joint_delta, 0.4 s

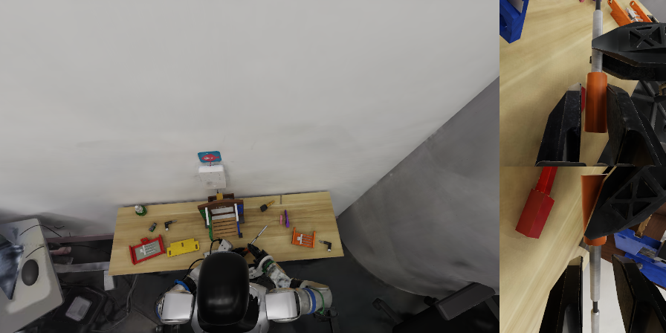R joints -17 -48 75 -4 -67 29 -12, 206 -71 60, 69 56 -45, 16 50 85, 19. L joints -11 22 -43 12 -33 3 -19, 187 -42 50, 40 -82 -41, -69 -56 45, 15. Camera 30 -40 1205, 43 -2 -90, -1 -100 2

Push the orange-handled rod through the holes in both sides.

R529461502456489517495501 L500501500500500501501485
